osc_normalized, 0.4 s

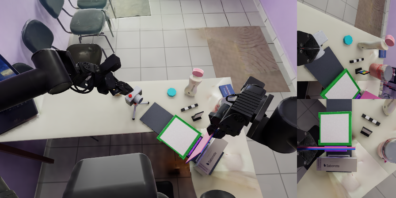R 249 -310 299, -1 0 -100, -66 -75 0, 5. L 477 -2 218, 13 -63 -77, -98 -21 0, 0. Camera 81 -72 919, 45 -2 -89, -4 -100 0

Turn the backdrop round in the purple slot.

[0.002, -0.005, -0.037, 0.001, 0.000, -0.001, 1.00, 0.000, 0.000, 0.000, 0.000, 0.000, 0.000, 1.00]
